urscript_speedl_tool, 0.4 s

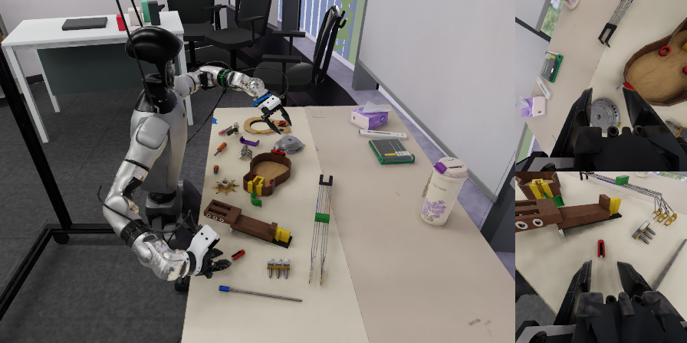R -86 737 635, 67 51 54, 63 -1 -77, 37. L 90 631 1121, 60 70 -38, -79 44 -43, 44. Camera 768, 0 59 81, 100 0 0

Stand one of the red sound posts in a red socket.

speedl(in_tool([0.000, -0.002, 0.000, 0.00, 0.00, 0.00]), a=5) # right
rq_move(141) # right
speedl(in_tool([-0.037, -0.102, -0.056, 0.63, 0.14, -0.29]), a=5) # left
rq_move(115) # left
